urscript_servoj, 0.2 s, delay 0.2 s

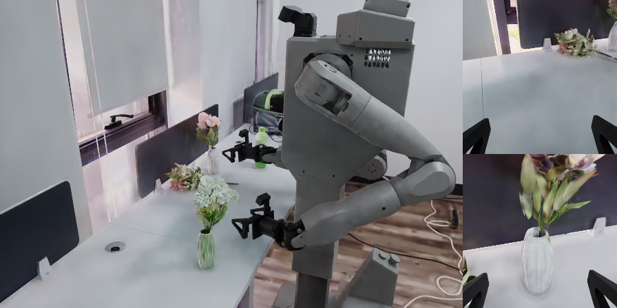R joints 28 -4 6 119 -3 -6 -24, 467 -242 142, 95 -28 -11, -28 -96 0, 89. L joints -59 -6 22 -121 14 -23 46, 210 273 104, 92 -39 -7, -39 -92 -1, 89. Camera -207 1418 776, 35 -87 -34, -93 -37 0
servoj([0.4928, -0.0617, 0.1061, 2.0699, -0.0467, -0.1048, -0.4113]) # right
rq_move(2) # right
servoj([-1.0219, -0.0963, 0.3870, -2.1165, 0.2485, -0.3992, 0.7982]) # left
rq_move(2) # left

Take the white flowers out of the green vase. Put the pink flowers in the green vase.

servoj([0.4910, -0.0849, 0.1204, 2.0707, -0.0640, -0.1025, -0.4285]) # right
servoj([-1.0192, -0.1410, 0.5436, -2.0476, 0.4150, -0.4514, 0.9072]) # left
